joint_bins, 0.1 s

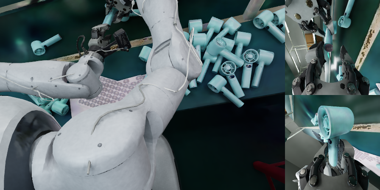R joints -39 -62 62 -57 -3 29 80, 519 -172 165, 10 71 -70, -41 -61 -68, 27. L joints 19 -98 22 -79 89 28 -74, 441 -149 183, 89 -22 -39, -42 -8 -91, 36. Camera 12 -343 800, 24 14 -96, -15 -97 -18

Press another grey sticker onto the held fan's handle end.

129 130 124 128 133 128 125 21 128 128 128 128 128 128 127 87
